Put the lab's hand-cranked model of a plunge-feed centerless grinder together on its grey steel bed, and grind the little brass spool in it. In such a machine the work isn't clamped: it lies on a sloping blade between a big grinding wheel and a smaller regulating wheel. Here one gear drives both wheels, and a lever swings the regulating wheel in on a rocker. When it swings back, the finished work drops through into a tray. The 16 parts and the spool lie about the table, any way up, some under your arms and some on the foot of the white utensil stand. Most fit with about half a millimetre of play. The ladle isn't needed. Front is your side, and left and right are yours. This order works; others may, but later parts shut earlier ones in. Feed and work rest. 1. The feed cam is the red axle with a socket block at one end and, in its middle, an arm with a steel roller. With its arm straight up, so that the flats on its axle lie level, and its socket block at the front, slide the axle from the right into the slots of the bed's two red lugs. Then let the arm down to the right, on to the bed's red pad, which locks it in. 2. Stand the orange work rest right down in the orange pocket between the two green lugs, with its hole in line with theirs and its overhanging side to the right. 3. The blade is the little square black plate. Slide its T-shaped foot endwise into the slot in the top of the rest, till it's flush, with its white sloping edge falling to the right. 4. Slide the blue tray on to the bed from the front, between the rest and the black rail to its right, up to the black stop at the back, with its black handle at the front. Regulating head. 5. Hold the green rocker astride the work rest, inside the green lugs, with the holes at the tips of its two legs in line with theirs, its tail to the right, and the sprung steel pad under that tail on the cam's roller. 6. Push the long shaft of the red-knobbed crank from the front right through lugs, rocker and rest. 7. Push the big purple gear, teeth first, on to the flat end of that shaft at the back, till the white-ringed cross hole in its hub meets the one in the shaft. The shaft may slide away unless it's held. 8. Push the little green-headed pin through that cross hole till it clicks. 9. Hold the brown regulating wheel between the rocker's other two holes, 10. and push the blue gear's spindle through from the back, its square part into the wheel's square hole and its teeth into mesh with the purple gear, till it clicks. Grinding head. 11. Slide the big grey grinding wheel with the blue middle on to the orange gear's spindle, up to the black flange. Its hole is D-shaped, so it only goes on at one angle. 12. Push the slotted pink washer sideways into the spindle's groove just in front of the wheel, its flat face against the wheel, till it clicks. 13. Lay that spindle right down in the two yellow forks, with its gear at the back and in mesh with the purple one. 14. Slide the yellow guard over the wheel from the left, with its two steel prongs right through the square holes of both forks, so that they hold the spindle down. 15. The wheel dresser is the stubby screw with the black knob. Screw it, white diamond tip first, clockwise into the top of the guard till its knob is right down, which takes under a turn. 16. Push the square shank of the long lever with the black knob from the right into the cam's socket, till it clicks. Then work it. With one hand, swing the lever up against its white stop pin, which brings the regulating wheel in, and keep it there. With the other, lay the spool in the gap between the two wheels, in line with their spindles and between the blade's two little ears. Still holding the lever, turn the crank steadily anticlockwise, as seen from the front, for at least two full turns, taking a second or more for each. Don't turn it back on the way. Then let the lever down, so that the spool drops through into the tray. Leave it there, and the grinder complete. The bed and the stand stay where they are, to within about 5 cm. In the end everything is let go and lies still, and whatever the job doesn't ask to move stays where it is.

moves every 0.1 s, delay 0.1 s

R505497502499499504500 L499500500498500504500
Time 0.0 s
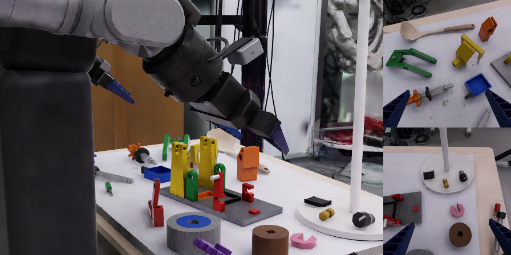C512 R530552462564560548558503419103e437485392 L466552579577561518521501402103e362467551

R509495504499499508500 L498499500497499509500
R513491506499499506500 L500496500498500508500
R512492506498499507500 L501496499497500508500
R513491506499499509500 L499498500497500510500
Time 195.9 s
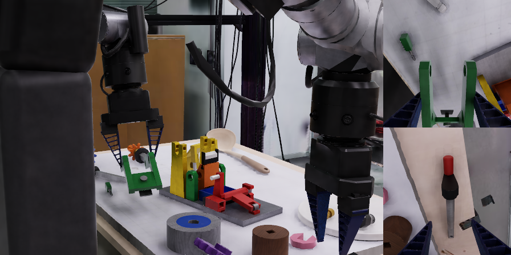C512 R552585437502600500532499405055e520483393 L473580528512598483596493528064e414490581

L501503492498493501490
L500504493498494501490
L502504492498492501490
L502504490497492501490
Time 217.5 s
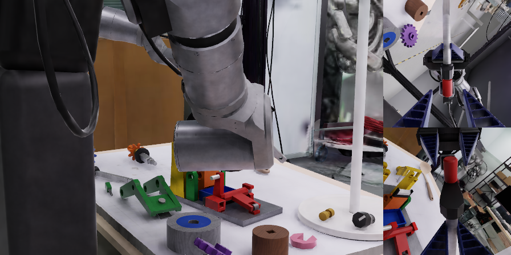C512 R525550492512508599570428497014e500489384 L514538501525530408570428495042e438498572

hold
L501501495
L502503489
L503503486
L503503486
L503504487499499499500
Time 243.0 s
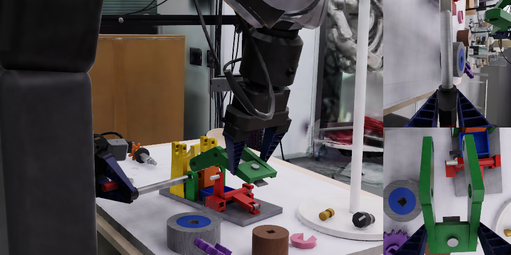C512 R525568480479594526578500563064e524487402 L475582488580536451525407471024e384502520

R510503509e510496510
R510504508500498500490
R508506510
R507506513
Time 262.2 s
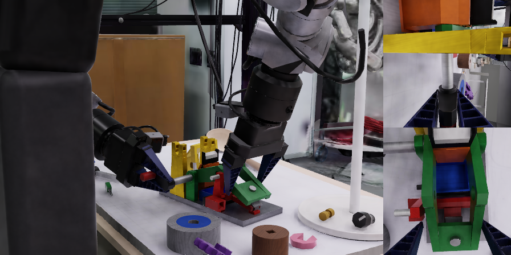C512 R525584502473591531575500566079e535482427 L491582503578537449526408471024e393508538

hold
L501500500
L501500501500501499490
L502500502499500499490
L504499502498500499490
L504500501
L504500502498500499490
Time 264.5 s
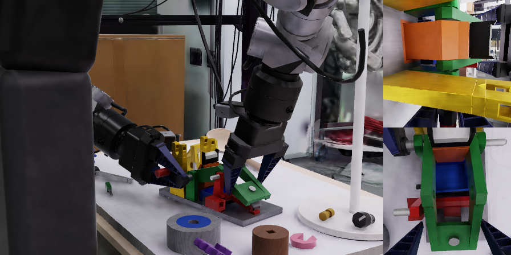C512 R525584502473591531575500566079e535482427 L498582509579535449524407473024e399510541

hold
L501500499
L502500500
L502500500
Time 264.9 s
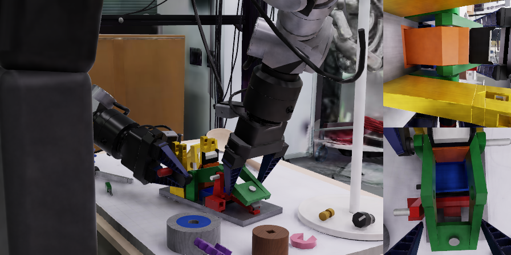C512 R525584502473591531575500566079e535482427 L500582510579535449524407473024e400510541

L501500499
L501500499
L501500500
hold
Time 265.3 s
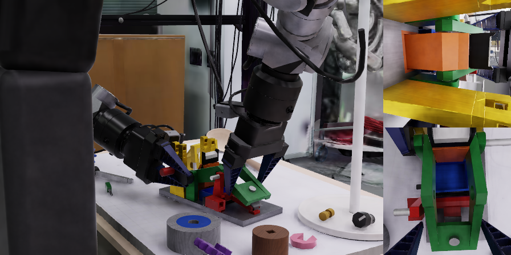C512 R525584502473591531575500566079e535482427 L500582511578534448524407473024e401510542

hold
hold
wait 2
R502494499500501501523 L501500499500500501517
R503489497499502501523 L501500499500500501517
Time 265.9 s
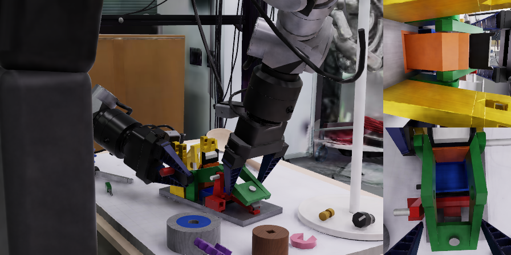C512 R525583502472591531576501566089e536482426 L500582511578535448524407474025e401510542

R504486496499503500513 L500500498500500500514
R503485497 L498500495
R503487497500501500500 L498500495
R501492495499504501500 L494498498
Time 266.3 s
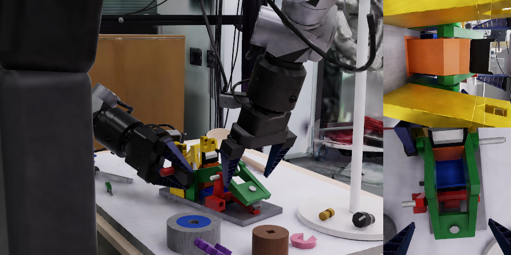C512 R526578500473591531578501563102e537479423 L501582512578535449525407473039e401510543

R499496492498506501500 L489495501
R498497490498505501500 L486495505
R497497489498505501500 L487495505
R498497489498506501500 L487495505
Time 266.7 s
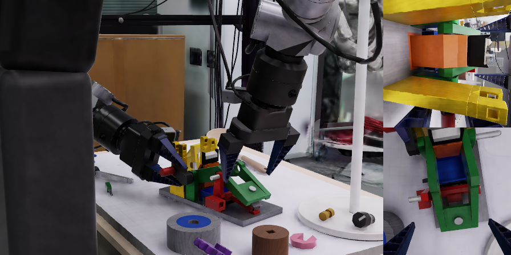C512 R526576496475592531583504556102e537477420 L497580514578535449524407474039e398509544

R497498491499505501500 L488495504
R498499492499504501500 L488495503500502500500
R498499492499504501500 L487494503
R498499492498505501500 L486494504500503500500
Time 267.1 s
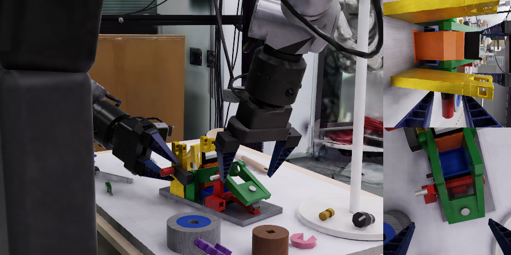C512 R525575493476592531587506550102e537476416 L493578517578535448524407473039e394506546

R497499492498505501500 L486495504500503501500
R497499492499504501500 L487494504500503501500
R498499492499504501500 L486494503500503501500
R498499492499505501500 L486494504500503501500
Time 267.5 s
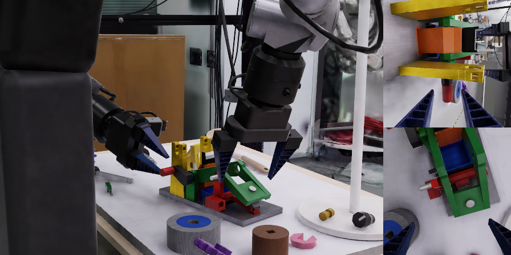C512 R525575490476592531589508544102e537476414 L488576519576536446524407472039e391504548

R498499494499504501500 L489496502
R498499493499504501500 L490494497500503500500
R498499493499504500500 L488492491500504500500
R498499492499504501500 L487492489500505501500
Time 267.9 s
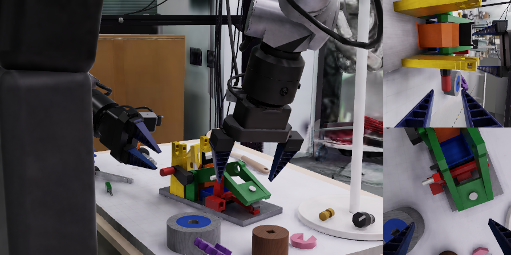C512 R524575487478592531592510538102e536475411 L484574520574537444523407470039e389502551

R497499492499505501500 L487493488499505501500
R498499491498505501500 L488492489500504501500
R496499492498504501500 L487492488500504501500
R497499492499505501500 L487492488500504501500
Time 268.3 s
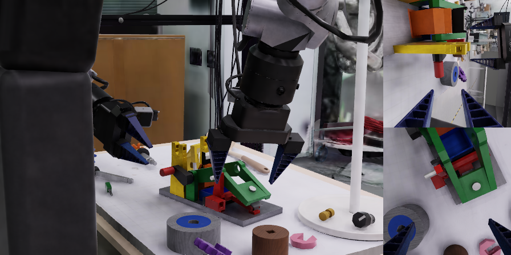C512 R523574484479593530594512531102e536474408 L480571517570538440523408469039e386499552

R498500494499503501500 L491495491500503501500
R498500494499503501500 L497492493500503500500
R498499493499504501500 L501489495499504501500
R498499492499505501500 L503487495500505501500
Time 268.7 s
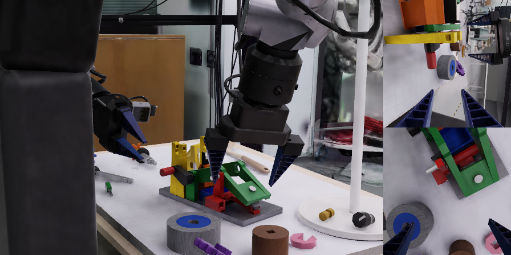C512 R523574481479593530596513525102e535473406 L478568515568538437522408468039e384496554

R498499493499505500500 L505486494500505500500
R498499492499504500500 L505486493500504500500
R497499492499504501500 L504487494500504500500
R498500492499505501500 L504486494500505500500
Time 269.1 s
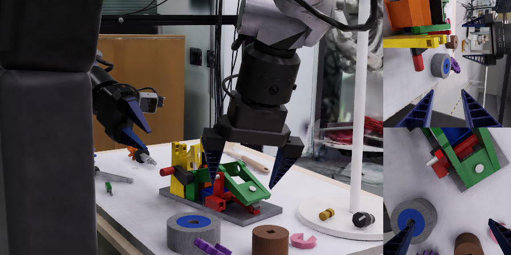C512 R522574477481593530597514517102e534472403 L481561514564539433521408466039e385494560

R498500494499504501500 L502489495500504500500
R498499494499504501500 L504490496500504500500
R498499493499504501500 L505490497500504501500
R497500492499504501500 L508488498501504500500
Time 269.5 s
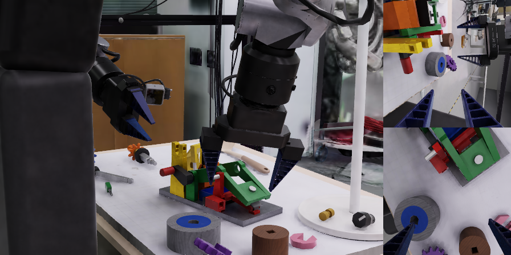C512 R521574475481594530598516512102e533472401 L483558514561540431520408465039e387493564

R498500492499505501500 L507488497500504500500
R498499492499505501500 L507488497500505500500
R498499492499504500500 L506489497500505501500
R497499493499504500500 L506489498500504501500
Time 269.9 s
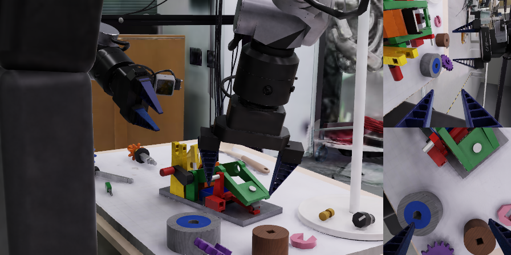C512 R521573471483594530598517505102e532470398 L487553514557540428519409464039e391492568

R497499494500504501500 L505491497500504500500
R498500494500504501500 L506492498500504500500
R498500492499505501500 L507492499500504501500
R498499492499505501500 L509492500500505501500
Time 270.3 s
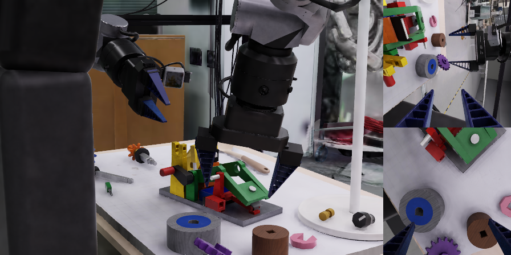C512 R520573468484594530598518498102e531469396 L490549515554541426518409463039e395492572

R498499492499504501500 L509493499500505500500
R498500492499504501500 L509493500500504500500
R498500492499505501500 L509493499500504501500
R498499492499505500500 L510492500500504501500
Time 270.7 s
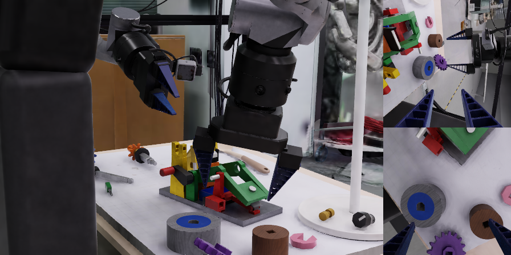C512 R519573464484594529598519490102e530468393 L495545515549541423516409462039e402492575

R498499494499504500500 L507494500500504501500
R497500494499504501500 L507498501500504501500
R498500493500504501500 L509500502500504501500
R498499492500504501500 L512500502500504500500
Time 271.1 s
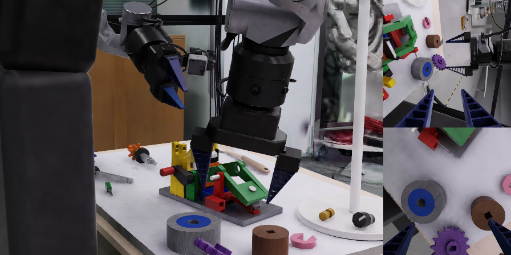C512 R519573462486595529597519485102e529467391 L499543517545542421515409461039e408492577

R498499492499505501500 L512500502500504501500
R498500493499505501500 L512500502500504501500
R497500492499504501500 L512500502500504501500
R498499492499505501500 L512501501499504501500
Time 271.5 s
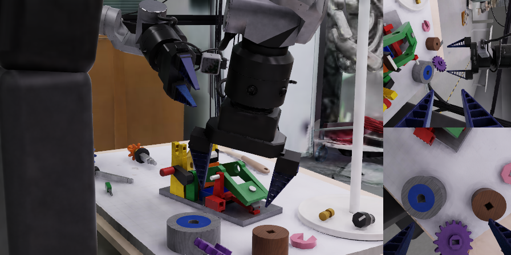C512 R518573458486595529595521477102e527465388 L505542519541542419513409460039e417493578

R498499494499504500500 L509501501499503500500
R498500492499505500500 L509502502500503501500
R496500489499506501500 L510503502500504501500
R497500487499507501500 L512502502500505501500
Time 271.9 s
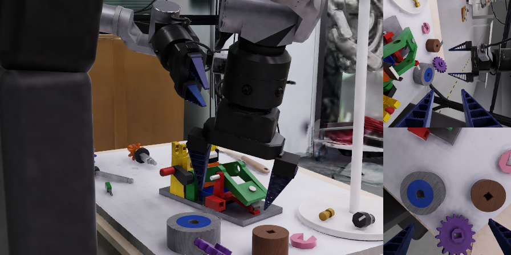C512 R517572456488595529593521470102e526464386 L509542521538542417512409460039e423494578

R497499488499507501500 L511503502500504501500
R496499488499507502500 L512503503500504500500
R496500488499508502500 L505503501
R496500486499508501500e490495490 L501502499
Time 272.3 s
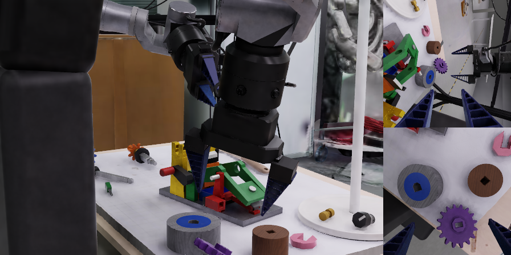C512 R516572450489595529589522460102e524461383 L515543522534542416510409459039e431494578

R496500486499508501500e490495490 L497502497
R496499487499508502500 L497502497
R497499490499506501500 L497502497
R497500491499506501500 L497502497
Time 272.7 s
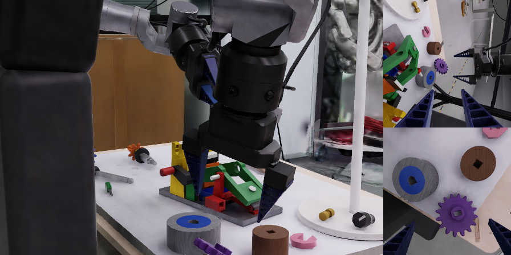C512 R515572445491595528584523450102e521459380 L515543523533542416510409459039e432494578

R497501491500506501500 L497502497
R498501490500505501500 L497502497
R498500491499505501500 L498501498
R498500492499505500500
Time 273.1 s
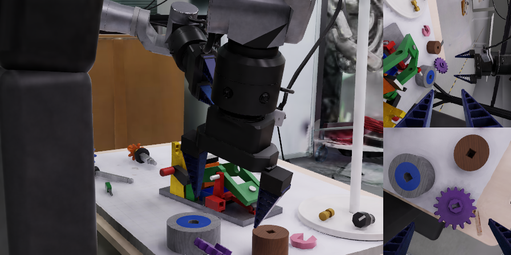C512 R514572441492596529579524443102e519456378 L515543522533542415510409459039e432494578

R498500493499504500500
R497501494499503501500
R499500495500503501500
R499502497
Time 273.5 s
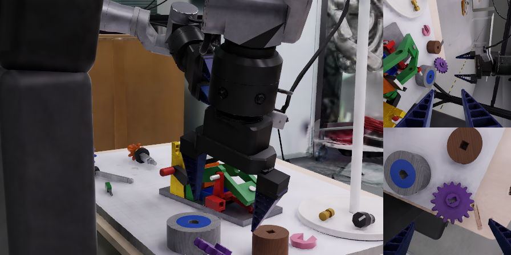C512 R513572439493596528575523439102e518455377 L514543522533542415510409459039e432494578

R500505497
R499505500500501500500
R499505500
R498505500500502500500
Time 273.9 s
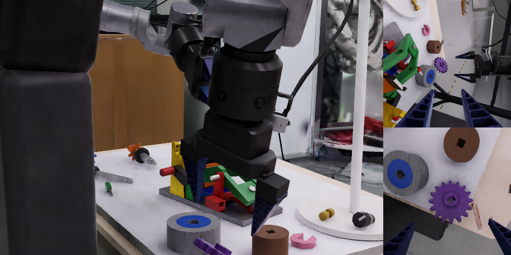C512 R513574438494596528574524437102e518456377 L514543522533542415510409459039e432494578

R499506500
R498506500
R499505500
R499505500500501501500
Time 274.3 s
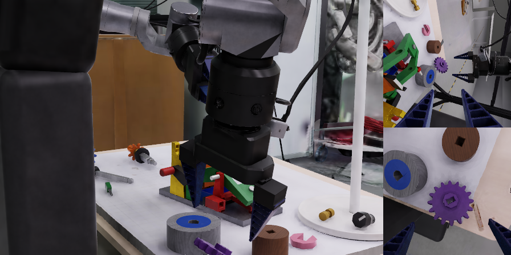C512 R513575438494596528573523436102e517457377 L514543522533542415510409459039e432494578

R499505500
R499504500
R500502501
hold
